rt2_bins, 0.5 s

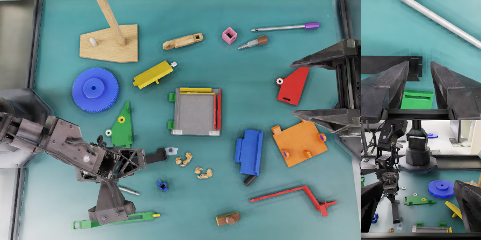R 4 -176 309, 1 100 1, 100 -1 2, 74. L -99 177 22, 1 0 -100, -21 98 -1, 20. Camera -156 -7 792, 22 4 -97, 0 -100 -5

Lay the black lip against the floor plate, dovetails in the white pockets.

0 128 128 128 128 128 128 0 128 129 128 128 128 128 197
